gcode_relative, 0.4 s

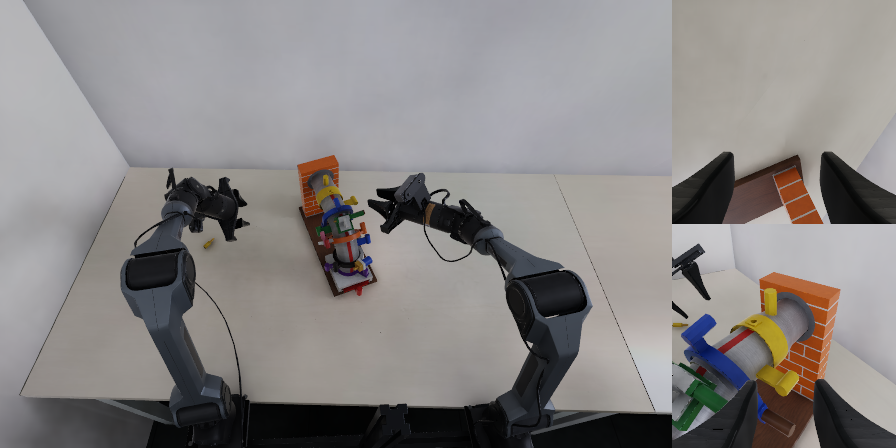R 454 -42 215, 53 79 -29, 83 -56 0, 32. L 473 309 112, 40 -31 -86, 91 20 36, 49. Camera -117 41 929, 57 2 -82, 3 -100 0

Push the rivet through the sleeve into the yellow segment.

T1 G91 G1 X0.0 Y0.0 Z0.0 A0.0 B0.0 C0.0 S32.7
T2 G91 G1 X-12.3 Y44.9 Z-16.7 A-1.3 B7.7 C14.1 S40.4
